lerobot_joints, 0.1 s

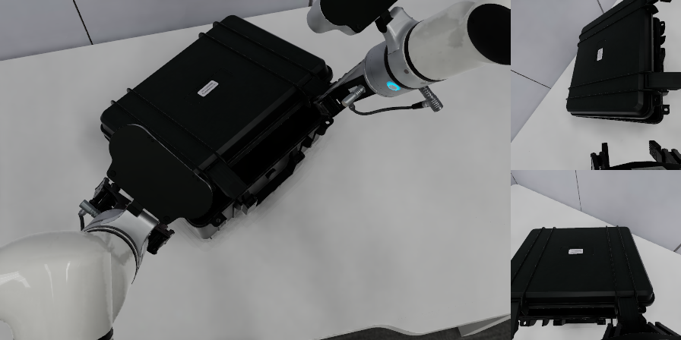R joints 43 104 -95 -81 40 82 -1, 466 -128 207, 38 24 -89, 56 -83 1, 23. L joints -58 -86 150 119 -29 -86 -49, 360 129 205, 54 -3 -84, -65 -64 -40, 60. Camera 106 38 824, 41 -8 -91, -19 -98 0
{"right_j1.pos": 43.2, "right_j2.pos": 103.6, "right_j3.pos": -95.3, "right_j4.pos": -80.6, "right_j5.pos": 39.8, "right_j6.pos": 82.1, "right_j7.pos": -1.3, "right_grip.pos": 37, "left_j1.pos": -58.3, "left_j2.pos": -85.7, "left_j3.pos": 150.2, "left_j4.pos": 119.3, "left_j5.pos": -28.7, "left_j6.pos": -86.4, "left_j7.pos": -48.7, "left_grip.pos": 98}

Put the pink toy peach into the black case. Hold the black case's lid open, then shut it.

{"right_j1.pos": 39.5, "right_j2.pos": 104.9, "right_j3.pos": -96.6, "right_j4.pos": -82.5, "right_j5.pos": 38.0, "right_j6.pos": 79.5, "right_j7.pos": -1.4, "right_grip.pos": 18, "left_j1.pos": -58.3, "left_j2.pos": -85.7, "left_j3.pos": 150.2, "left_j4.pos": 119.3, "left_j5.pos": -28.7, "left_j6.pos": -86.4, "left_j7.pos": -48.7, "left_grip.pos": 100}
